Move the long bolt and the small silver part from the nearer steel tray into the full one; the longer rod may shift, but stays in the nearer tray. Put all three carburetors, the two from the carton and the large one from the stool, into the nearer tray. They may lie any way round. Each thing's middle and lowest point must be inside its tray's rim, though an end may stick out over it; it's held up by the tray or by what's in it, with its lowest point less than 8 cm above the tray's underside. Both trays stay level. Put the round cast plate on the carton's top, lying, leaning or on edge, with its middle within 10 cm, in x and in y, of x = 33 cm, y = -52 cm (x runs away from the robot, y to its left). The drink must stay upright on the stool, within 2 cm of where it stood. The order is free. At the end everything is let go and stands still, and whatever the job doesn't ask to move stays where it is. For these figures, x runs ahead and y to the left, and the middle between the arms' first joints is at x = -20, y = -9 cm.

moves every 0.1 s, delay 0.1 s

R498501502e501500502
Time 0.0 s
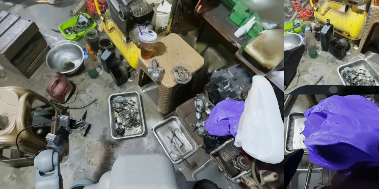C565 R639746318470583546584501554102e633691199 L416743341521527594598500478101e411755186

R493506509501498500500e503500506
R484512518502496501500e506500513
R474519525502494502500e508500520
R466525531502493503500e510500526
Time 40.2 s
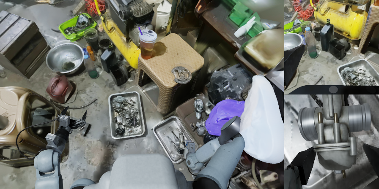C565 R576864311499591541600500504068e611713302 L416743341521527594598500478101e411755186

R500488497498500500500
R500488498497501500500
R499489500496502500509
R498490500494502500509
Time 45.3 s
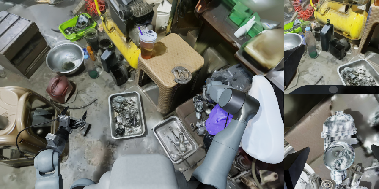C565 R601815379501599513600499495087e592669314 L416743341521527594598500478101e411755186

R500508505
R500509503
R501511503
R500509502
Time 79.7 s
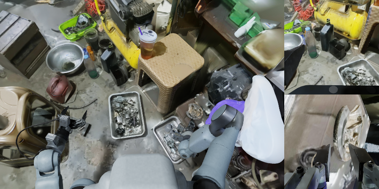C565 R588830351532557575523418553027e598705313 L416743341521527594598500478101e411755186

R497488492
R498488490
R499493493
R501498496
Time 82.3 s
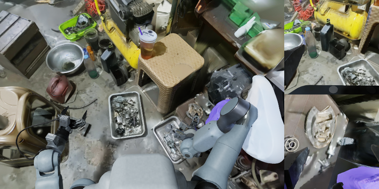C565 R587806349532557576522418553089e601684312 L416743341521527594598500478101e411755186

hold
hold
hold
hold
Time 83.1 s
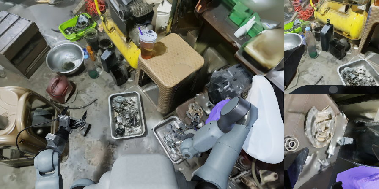C565 R587806349532557575522418553089e601683312 L416743341521527594598500478101e411755186

hold
hold
hold
hold
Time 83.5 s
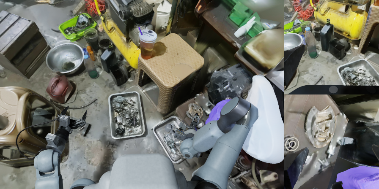C565 R587806348532557575522418553089e601683312 L416743341521527594598500478101e411755186

done
